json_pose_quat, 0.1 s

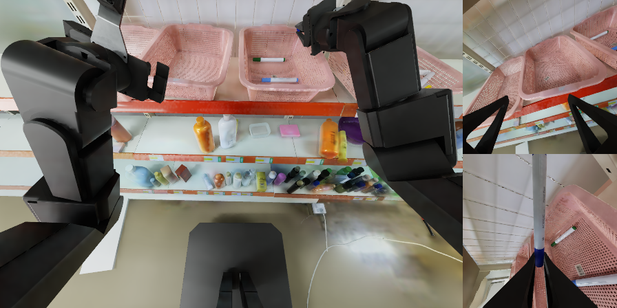R 749 -170 150, 89 33 -32, -15 -45 -88, 12. L 529 216 171, 93 0 -37, -15 -91 -39, 99. Base. Camera 218 26 338, 50 0 -87, 1 -100 0
{"right": {"position": [0.749, -0.170, 0.150], "rotation": [0.408, -0.742, 0.333, -0.415], "gripper": 0.012}, "left": {"position": [0.529, 0.216, 0.171], "rotation": [0.122, -0.808, 0.178, -0.548], "gripper": 0.099}, "base": [0.000, 0.000, 0.000]}

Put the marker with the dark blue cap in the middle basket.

{"right": {"position": [0.755, -0.148, 0.129], "rotation": [0.391, -0.734, 0.399, -0.386], "gripper": 0.000}}
